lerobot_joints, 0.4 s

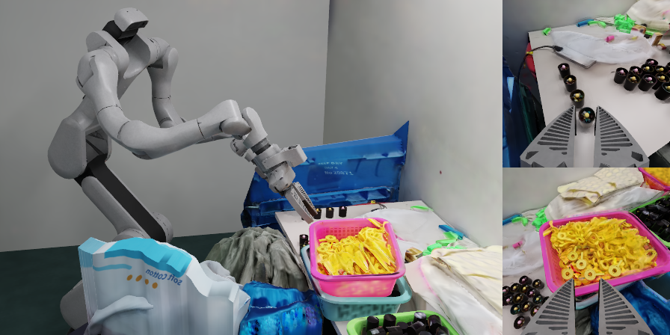R joints -8 -30 -28 -85 88 -65 -54, 718 -204 212, 61 3 -79, 3 -100 -1, 42. L joints 53 0 6 -108 -15 59 21, 598 200 50, 70 7 -71, 9 -100 0, 35. Camera 1068 -1665 907, -32 88 -34, 94 34 0
{"right_j1.pos": -7.6, "right_j2.pos": -30.3, "right_j3.pos": -28.0, "right_j4.pos": -84.9, "right_j5.pos": 88.1, "right_j6.pos": -65.0, "right_j7.pos": -54.1, "right_grip.pos": 35, "left_j1.pos": 52.6, "left_j2.pos": 0.5, "left_j3.pos": 6.0, "left_j4.pos": -108.5, "left_j5.pos": -15.3, "left_j6.pos": 59.2, "left_j7.pos": 21.3, "left_grip.pos": 29}

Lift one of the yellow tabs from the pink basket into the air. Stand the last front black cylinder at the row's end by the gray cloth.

{"right_j1.pos": 4.6, "right_j2.pos": -36.4, "right_j3.pos": -41.9, "right_j4.pos": -70.6, "right_j5.pos": 74.1, "right_j6.pos": -64.9, "right_j7.pos": -23.4, "right_grip.pos": 35, "left_j1.pos": 52.5, "left_j2.pos": -3.1, "left_j3.pos": 8.0, "left_j4.pos": -112.9, "left_j5.pos": -15.2, "left_j6.pos": 63.9, "left_j7.pos": 25.3, "left_grip.pos": 31}
